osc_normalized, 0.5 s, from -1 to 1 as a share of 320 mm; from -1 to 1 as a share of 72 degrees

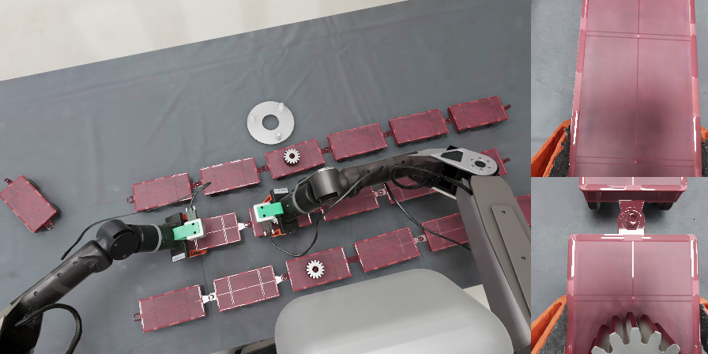R 358 29 49, 1 54 -84, 100 -2 -1, 75. L 365 219 36, -2 -57 -82, -100 2 1, 75. Camera 214 82 923, 28 -8 -96, -26 -97 0

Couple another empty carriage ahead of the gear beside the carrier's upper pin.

[-0.001, -0.001, -0.001, 0.000, 0.000, 0.000, -0.25, 0.001, -0.003, 0.002, 0.005, 0.006, 0.002, -0.24]
